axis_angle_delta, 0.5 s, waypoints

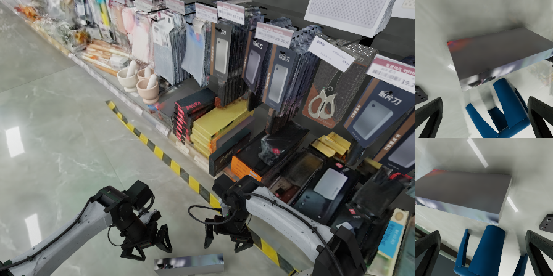R 138 -102 157, -36 38 -86, -11 -93 -36, 98. L 136 102 162, -36 -42 -83, 4 -90 44, 97. Camera -77 -56 886, 68 -4 -73, -8 -100 -2

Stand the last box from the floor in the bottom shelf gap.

right position: 1.0 -2.7 4.0; rotation: 0.16 -0.89 0.42 24.7
left position: -1.1 0.7 1.1; rotation: -0.50 -0.58 -0.64 26.3; gripper: 8.9
